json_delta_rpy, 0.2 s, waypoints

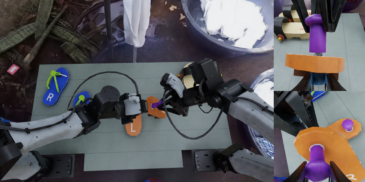R 200 -105 278, -4 74 -67, 83 -35 -43, 27. L 198 -46 242, 13 -88 -46, -99 -11 -6, 17. Camera 55 3 883, 31 -3 -95, -3 -100 2

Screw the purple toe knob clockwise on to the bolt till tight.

{"right": {"position": {"x": 0.2, "y": 1.7, "z": -0.5}, "rotation": {"roll": -3.2, "pitch": 17.1, "yaw": -15.8}, "grip": 0.00}, "left": {"position": {"x": -1.3, "y": -0.8, "z": 1.2}, "rotation": {"roll": -0.6, "pitch": 0.2, "yaw": -0.5}, "grip": 0.00}}
